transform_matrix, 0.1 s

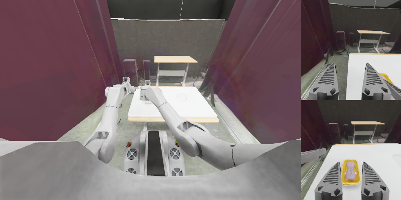R 462 36 108, 82 -6 -56, -6 -100 1, 88. L 513 207 142, 89 -3 -45, -3 -100 2, 119. Camera -232 24 576, 78 0 -63, -1 -100 -1
right matrix: 0.563 -0.062 0.824 0.462 -0.029 -0.998 -0.056 0.036 0.826 0.007 -0.564 0.108; gripper: 0.088
left matrix: 0.448 -0.026 0.894 0.513 0.004 -0.999 -0.032 0.207 0.894 0.018 -0.448 0.142; gripper: 0.119

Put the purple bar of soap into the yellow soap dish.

right matrix: 0.570 -0.053 0.820 0.452 -0.032 -0.999 -0.043 0.040 0.821 -0.002 -0.571 0.109; gripper: 0.120
left matrix: 0.448 -0.027 0.894 0.513 0.004 -0.999 -0.032 0.207 0.894 0.018 -0.447 0.142
